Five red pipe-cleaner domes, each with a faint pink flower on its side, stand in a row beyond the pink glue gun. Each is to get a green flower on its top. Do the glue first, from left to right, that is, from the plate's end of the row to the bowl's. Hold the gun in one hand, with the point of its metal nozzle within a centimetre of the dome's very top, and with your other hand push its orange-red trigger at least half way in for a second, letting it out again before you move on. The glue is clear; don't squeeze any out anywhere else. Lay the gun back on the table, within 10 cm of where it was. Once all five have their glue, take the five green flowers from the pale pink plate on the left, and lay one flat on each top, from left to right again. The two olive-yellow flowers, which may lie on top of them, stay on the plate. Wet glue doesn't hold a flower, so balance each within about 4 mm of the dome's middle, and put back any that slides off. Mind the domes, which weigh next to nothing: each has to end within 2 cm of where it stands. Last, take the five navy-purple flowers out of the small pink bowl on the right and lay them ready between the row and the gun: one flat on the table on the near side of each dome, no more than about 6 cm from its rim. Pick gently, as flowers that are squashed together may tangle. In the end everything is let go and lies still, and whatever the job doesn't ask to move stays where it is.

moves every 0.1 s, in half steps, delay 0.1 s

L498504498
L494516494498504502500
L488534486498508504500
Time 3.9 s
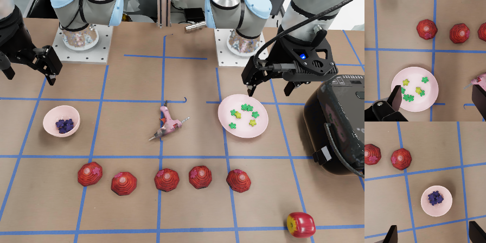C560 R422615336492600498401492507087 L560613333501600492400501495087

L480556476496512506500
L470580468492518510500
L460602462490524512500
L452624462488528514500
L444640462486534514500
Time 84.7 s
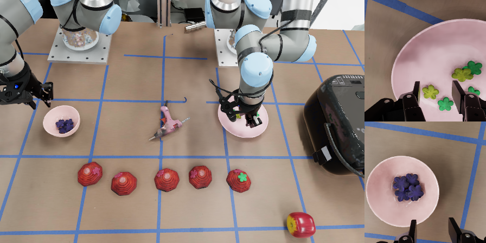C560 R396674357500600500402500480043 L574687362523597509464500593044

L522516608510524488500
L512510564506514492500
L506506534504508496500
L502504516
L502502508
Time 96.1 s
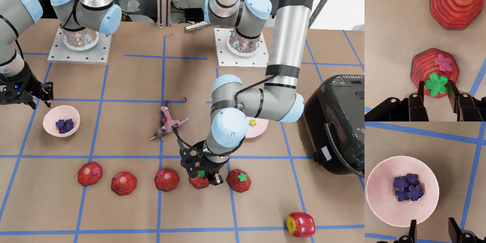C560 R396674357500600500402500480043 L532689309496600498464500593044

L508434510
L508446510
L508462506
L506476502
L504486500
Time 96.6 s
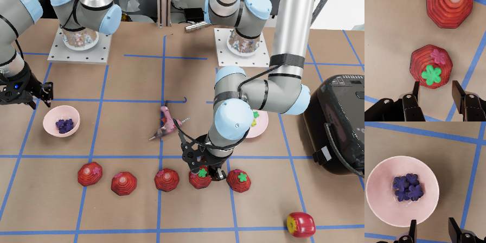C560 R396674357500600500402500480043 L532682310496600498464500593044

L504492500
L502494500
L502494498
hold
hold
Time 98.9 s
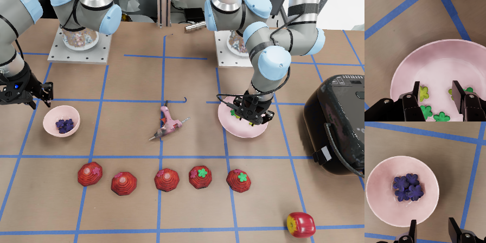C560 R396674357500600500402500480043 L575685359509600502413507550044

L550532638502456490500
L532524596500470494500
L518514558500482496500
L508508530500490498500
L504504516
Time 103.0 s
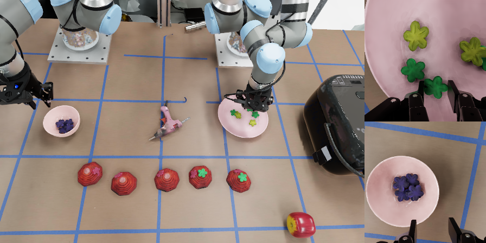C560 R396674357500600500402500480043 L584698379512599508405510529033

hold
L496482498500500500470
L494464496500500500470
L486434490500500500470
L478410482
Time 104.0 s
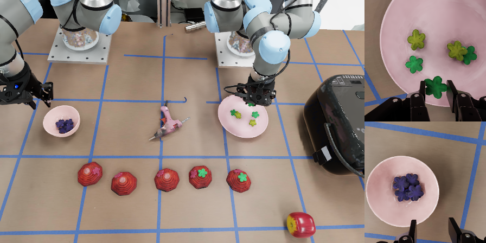C560 R396674357500600500402500480043 L580684377513599509405510529030

L494486496
L496492496
L496496498
hold
hold
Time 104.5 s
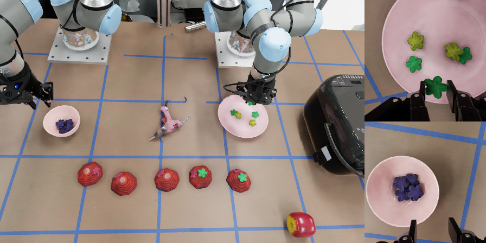C560 R396674357500600500402500480043 L579682376513599509405510529030

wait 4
L498498490
L488492464500502500490
L470484424498506500490
L444478378496508502490
L412474334494512504490
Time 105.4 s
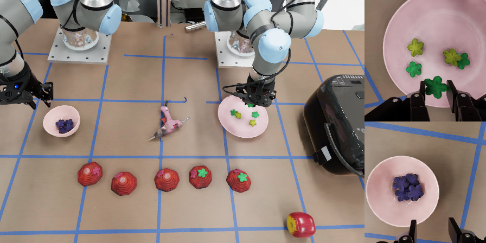C560 R396674357500600500402500480043 L578680372513599508405510529030

L376474298494514504490
L336482272492518506490
L362488320494514504490
L334500318494516506490
L306510320494516506490
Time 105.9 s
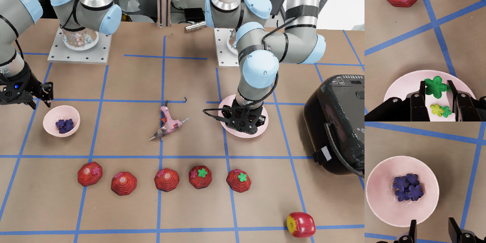C560 R396674357500600500402500480043 L560677343511599503407509536030

L340512360496512506490
L312522360496514506490
L292532370496514506490
L272540376496516506490
L318534408496512504490
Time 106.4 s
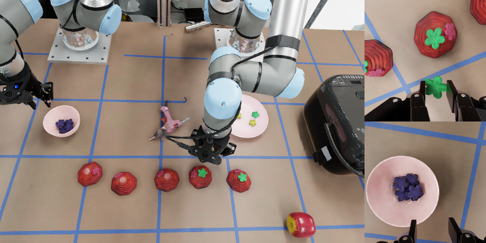C560 R396674357500600500402500480043 L533679320508600500410507543030

L324538426498512504490
L348536444498510504490
L376530460498508504490
L414524474
L448516486
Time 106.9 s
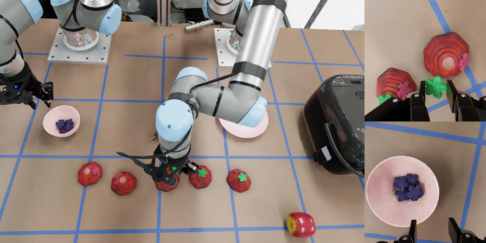C560 R396674357500600500402500480043 L507684308505600498412506548030

L472510494
L488506496
L494504498
hold
hold
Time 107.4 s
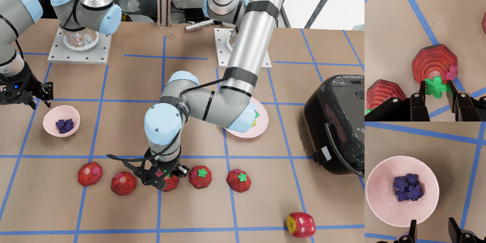C560 R396674357500600500402500480043 L502685307505600497413505549030

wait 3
L502502498
L500504496498500498490
L498504494496500496490
L498506494496500496490
L496506494494500496490
L496506494496500496490
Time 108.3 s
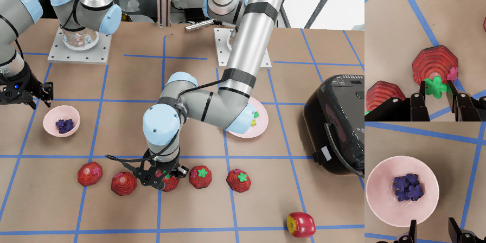C560 R396674357500600500402500480043 L502686307506600497413507549030

L498506494
L498508496496500496490
L498508496
L498506496
L498506498
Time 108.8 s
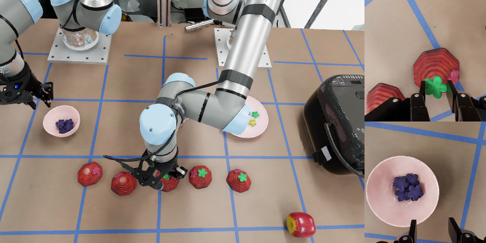C560 R396674357500600500402500480043 L502687306507600495413509549030

L498508498
L500508498
L500508498
L500508500
L500508500
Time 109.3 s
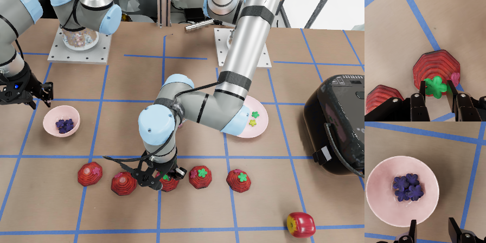C560 R396674357500600500402500480043 L501688305508600494413510548030

L500506500
L500504500
hold
hold
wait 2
L500500500498500500514
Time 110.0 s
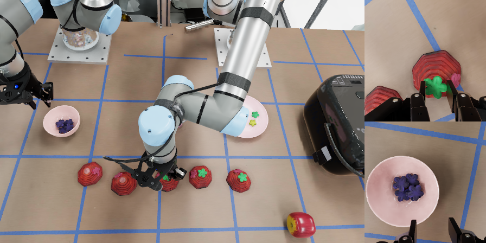C560 R396674357500600500402500480043 L501689305508600494413510548030

L500500500498500500514
L500482502500500500514
L502462502500500500514
L508446506500500500510
L512434508
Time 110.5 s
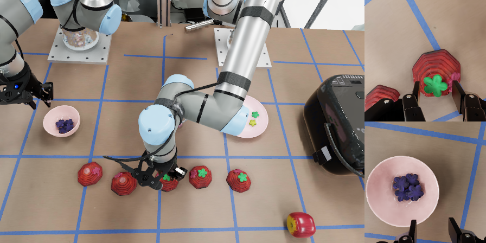C560 R396674357500600500402500480043 L502688306508599494413510548044

L510446506
L510460504
L508476502
L506486500
L504492500
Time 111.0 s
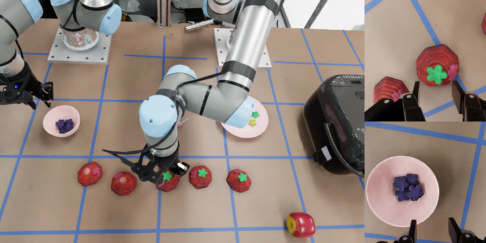C560 R396674357500600500402500480043 L503681307508599494413510548044

L504496500
hold
hold
hold
hold
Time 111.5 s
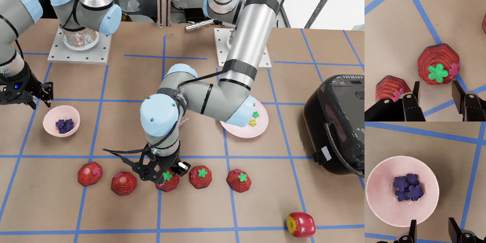C560 R396674357500600500402500480043 L503680307508599494413510548044

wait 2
L508500502
L540498506500504500500
L586498516502508498500
L640496530502514496500
L692496552502520496500
L734500578504526494500
L692500570502522496500
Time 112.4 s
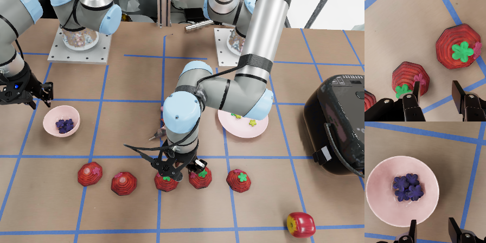C560 R396674357500600500402500480043 L522680311509599494417511554044

L708504596504524496500
L718510624506528496500
L674510606504522496500
L686516636506526496500
L686524662506528494500
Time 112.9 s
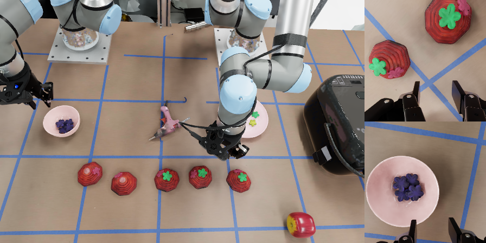C560 R396674357500600500402500480043 L550681325511599495424511564044

L688532692506530494500
L646528658506524496500
L630532668506524496500
L610536668506522496500
L596538666506522496500
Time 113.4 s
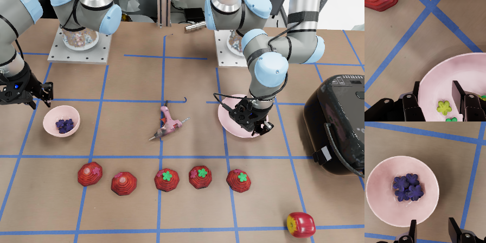C560 R396674357500600500402500480043 L577685352512599497434510575044

L578536652506520496500
L556530620504516498500
L534520580502510498500
L520512546502506500500
L510506524
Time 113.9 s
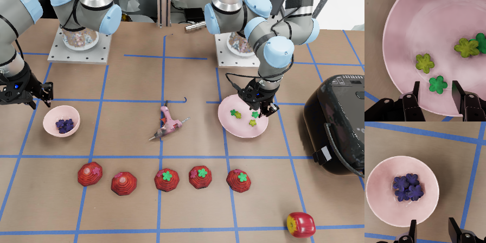C560 R396674357500600500402500480043 L586689370514599498441509580044

L504502510
L502500504
hold
hold
hold
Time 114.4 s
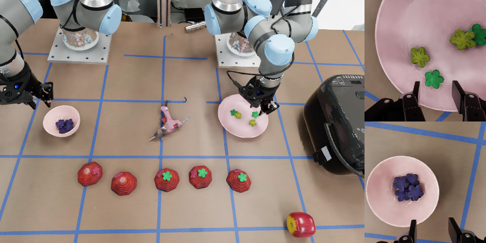C560 R396674357500600500402500480043 L587690372514599499442509581044

hold
L500508498500500498491
L500512498502502498491
L500516498502502498491
L502518500
L502518500
L502518500502502498500
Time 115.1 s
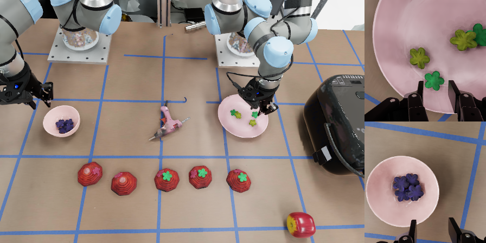C560 R396674357500600500402500480043 L587691372514599499442509581035

L502516500
L502516500
L502514500
L500514500
L500512498
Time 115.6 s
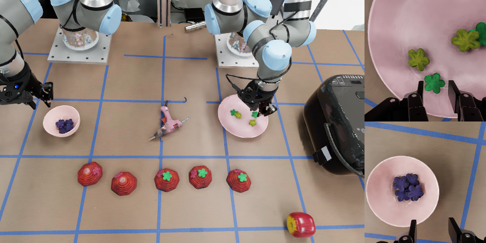C560 R396674357500600500402500480043 L588694372515599500443508581035

L500510498
L500510498
L502508500
L502508500
L502508500
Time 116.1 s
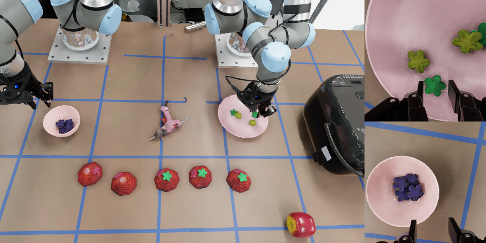C560 R396674357500600500402500480043 L588695372515599500443508582035

L502508500
L502508500
L502508500
L502508500
L502510500
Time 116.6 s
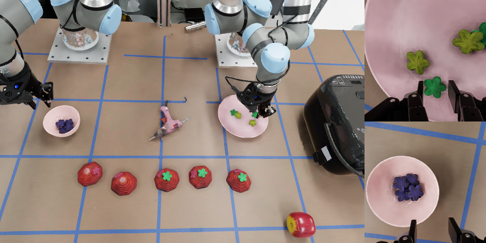C560 R396674357500600500402500480043 L588696372515599500443508582035

L502508500
L502508500
L502504500
hold
hold
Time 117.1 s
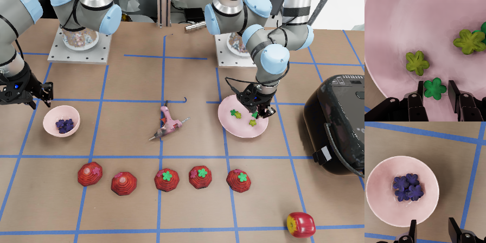C560 R396674357500600500402500480043 L588697372515599500443508582035

hold
L500500498502500500465
L500500500502500500465
L500500500502500500465
hold
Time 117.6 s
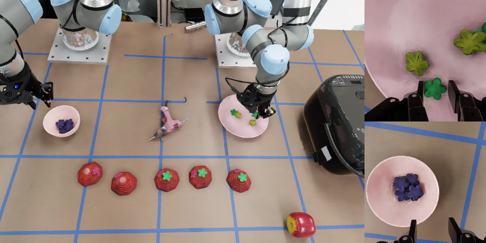C560 R396674357500600500402500480043 L588697372515599500443508582032

L496482498500500500471
L492464498500500500471
L482434494500500500471
L474410492
L470408490
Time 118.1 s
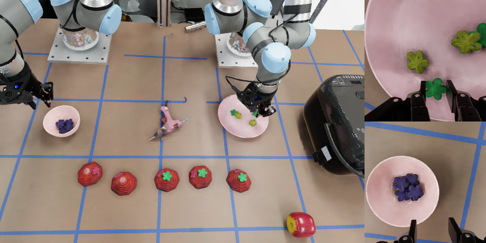C560 R396674357500600500402500480043 L587694372515599501443507582029

L468410488
L474434490
L482456494
L490476496
L494488498
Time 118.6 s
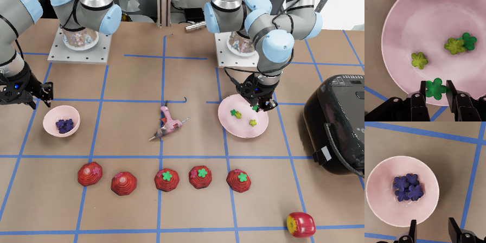C560 R396674357500600500402500480043 L583683370515599501443507582029

L498494498
L498496498
hold
hold
hold
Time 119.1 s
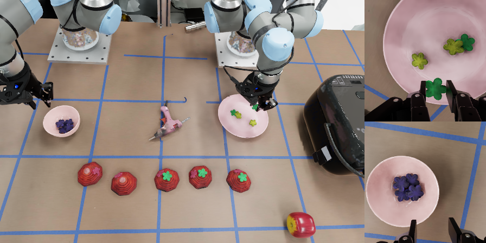C560 R396674357500600500402500480043 L583681370515599501443508582029

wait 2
L498500494
L490494476500502500490
L476486446498504502490
L458480412498506504490
L436472378498508504490
L410468346498510506490
L380468322498512506490
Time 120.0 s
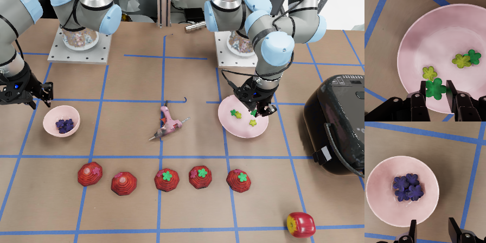C560 R396674357500600500402500480043 L578679360514599500445508583029

L348470304500512508490
L316476294500514510490
L348486342500510508490
L324494344500510508490
L298502350500512508490
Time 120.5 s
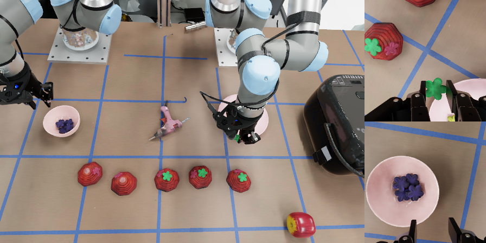C560 R396674357500600500402500480043 L557674332510600498450507586029

L336504384500510506490
L304510384502512506490
L276518390502512506490
L318518416502510506490
L290526422502510506490
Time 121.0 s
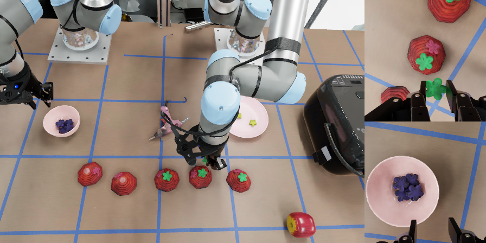C560 R396674357500600500402500480043 L529675313506600498455505589029

L272534436502510506490
L250542446502510508490
L300536464502508506490
L302538478504508506490
L314540490504508504490
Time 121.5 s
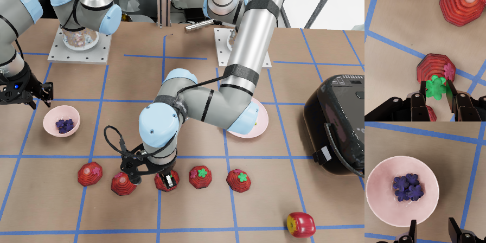C560 R396674357500600500402500480043 L496679303502600498459503591029

L322540498504508504490
L342538504502508504490
L378530508502506502490
L420522508
L454514506
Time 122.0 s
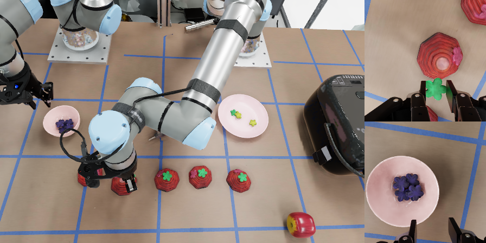C560 R396674357500600500402500480043 L471684302500600499463501593029

L476510504
L490506502
L496504502
hold
hold
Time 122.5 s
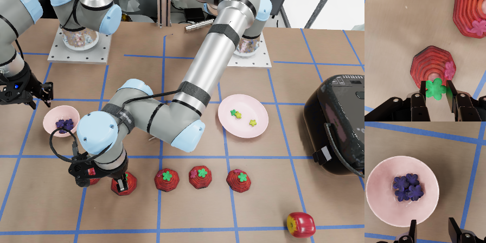C560 R396674357500600500402500480043 L466685302500600500463500593029

L504500500
L504500498
L504500498
L504500498
L504498498
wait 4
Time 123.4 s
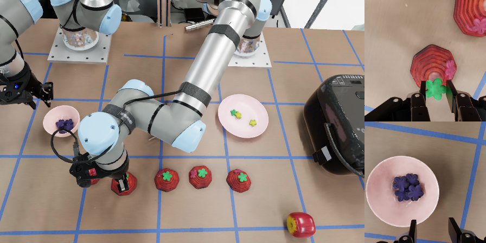C560 R396674357500600500402500480043 L467685302500600500463500593029

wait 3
L496504500
L494504498
L492506498
L492508498
L492512500
L494512500
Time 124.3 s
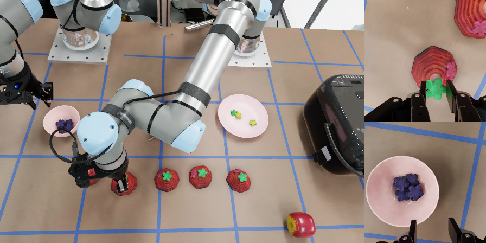C560 R396674357500600500402500480043 L466685302500600499463501593029

L494512500
L494512500
L494512500
L494512500
L496512500
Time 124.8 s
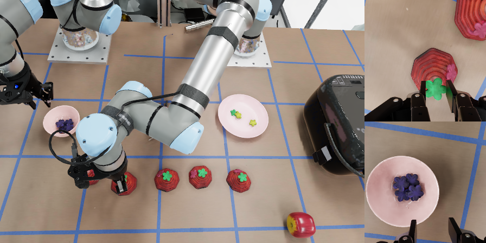C560 R396674357500600500402500480043 L466686302500600499463501593029

L496512500
L498512500
L498512502
L498512502
L498512502
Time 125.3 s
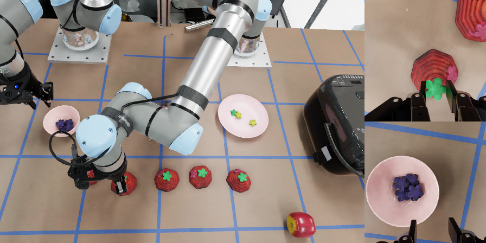C560 R396674357500600500402500480043 L465687301500600499463501593029

L498512502
L498510502
L498508502
L498508502
L498506502
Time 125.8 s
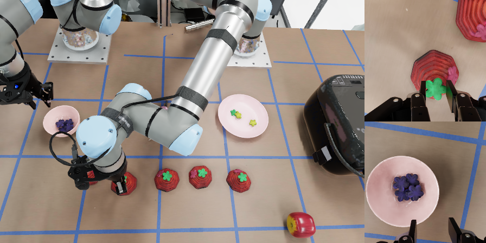C560 R396674357500600500402500480043 L465688301500600499463501593029

L498506502
hold
hold
hold
hold
